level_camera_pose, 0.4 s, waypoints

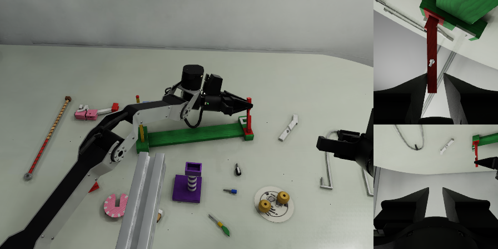R 318 439 356, 18 57 80, -98 0 22, 24. L 179 610 625, 98 17 6, -13 45 88, 24. Camera 708, 0 75 67, 100 0 0
R579610339518557580402500522024 L545652406598517506487545588024

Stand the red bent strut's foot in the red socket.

R579610339518557580402500522023 L546649406599515506489542590025
